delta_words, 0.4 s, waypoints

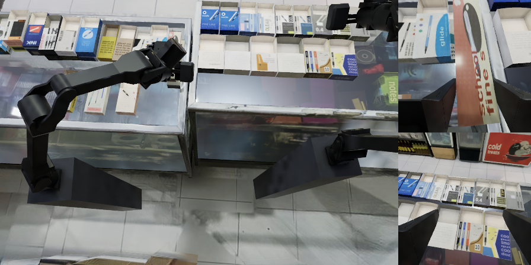R 420 577 549, -7 68 73, 100 1 9, 86. L -105 753 484, 14 80 59, 99 -6 -14, 44. Camera 833, -1 95 32, 100 1 0

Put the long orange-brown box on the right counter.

R right 0 L right 54 up 1 near 27 tipaway 1 cw 23 tipleft 1 close 3
